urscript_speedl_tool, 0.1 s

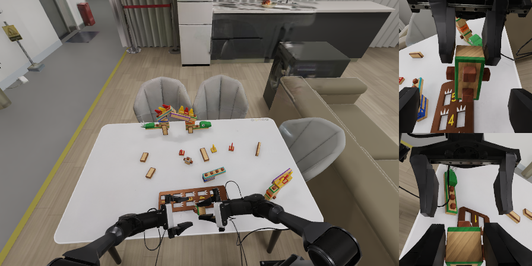R 8 726 267, -93 38 5, -15 -48 86, 31. L -48 741 271, 90 31 32, 15 47 -87, 80. Camera 907, 0 72 69, 100 0 0

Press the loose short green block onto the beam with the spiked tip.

speedl(in_tool([-0.003, -0.004, -0.003, 0.00, 0.00, 0.00]), a=5) # right
rq_move(255) # right
speedl(in_tool([0.000, 0.000, 0.000, 0.00, 0.00, 0.00]), a=5) # left
rq_move(0) # left
